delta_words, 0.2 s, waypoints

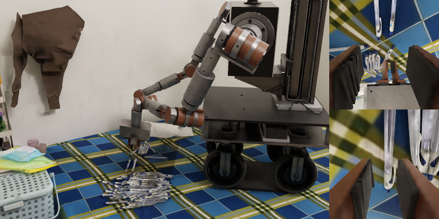R -169 919 1924, -10 97 -24, 91 0 -41, 21. L -150 821 1760, -10 88 46, -99 -15 7, 38. Camera 952, 0 34 94, 100 0 0

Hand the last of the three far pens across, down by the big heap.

R down 5 near 2 tipaway 0 close 1 L left 2 down 1 near 2 tipaway 0 open 1
